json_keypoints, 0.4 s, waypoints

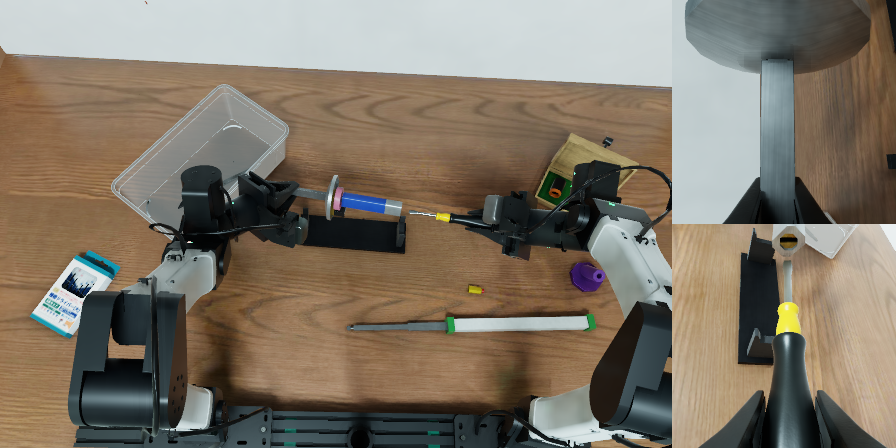R 331 -172 165, 30 81 -51, 94 -14 33, 24. L 383 135 155, 64 -68 -36, -46 4 -89, 14. Camera -23 57 933, 41 0 -91, 4 -100 2
{"right": {"points": [295.3, -268.9, 226.6, 310.4, -169.1, 158.0, 351.8, -175.3, 172.4]}, "left": {"points": [306.8, 217.2, 197.8, 375.5, 136.0, 139.6, 391.1, 134.8, 169.6]}}

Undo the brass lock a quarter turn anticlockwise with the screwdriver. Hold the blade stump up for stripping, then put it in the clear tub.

{"right": {"points": [298.1, -263.5, 232.5, 318.9, -164.8, 165.6, 348.2, -169.1, 175.7]}, "left": {"points": [307.8, 217.4, 199.1, 380.0, 136.0, 147.6, 389.2, 135.3, 165.3]}}
